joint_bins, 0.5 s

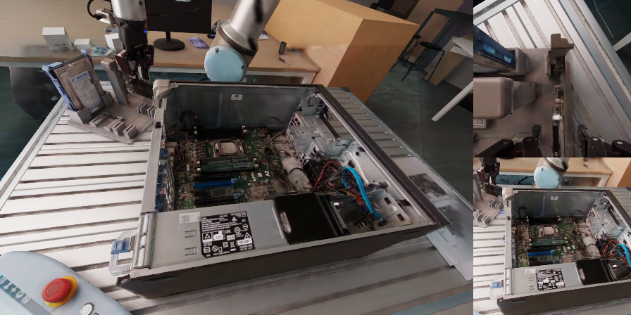R joints -17 -113 148 -131 -86 -167, 60 -307 83, 3 -9 -100, -87 49 -7, 44. Camera 693 -158 410, -63 23 -75, 20 97 13

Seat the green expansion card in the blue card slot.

128 131 130 123 128 128 129
